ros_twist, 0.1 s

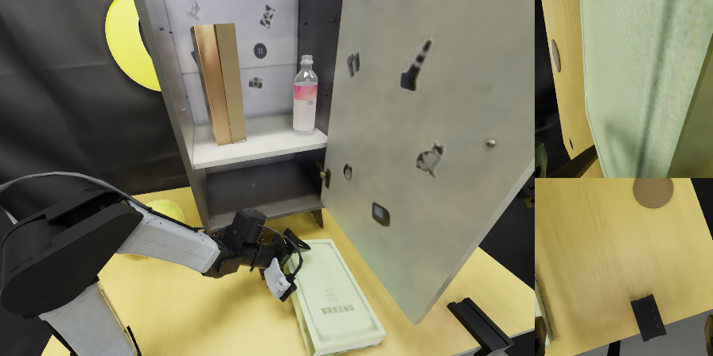R 269 -348 314, 47 2 -88, 3 -100 -1, 98. L 284 9 72, 33 -77 -55, -26 49 -83, 98. Camera -77 15 581, 82 13 -56, 13 -99 -5

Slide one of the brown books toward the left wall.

right_twist: {linear: {x: 0.000, y: 0.000, z: 0.000}, angular: {x: 0.00, y: 0.00, z: 0.00}}
right_gripper: {position: 0.098}
left_twist: {linear: {x: -0.022, y: 0.070, z: 0.047}, angular: {x: -0.06, y: 0.06, z: 0.20}}
left_gripper: {position: 0.098}
